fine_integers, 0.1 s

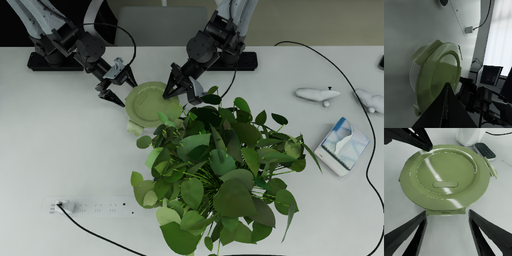R 173 -31 57, 40 66 -63, 86 -51 0, 75. L 203 98 101, 45 -71 -55, 23 -50 84, 0. Camera 692 165 834, -46 1 -89, 1 100 1
17252,-3123,5710,-21831,-12394,-10381,7489,20326,9753,10136,21064,5275,3698,0

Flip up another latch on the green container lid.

17535,-2278,6381,-21555,-12490,-10509,3996,19524,10053,6568,21657,5415,3300,0
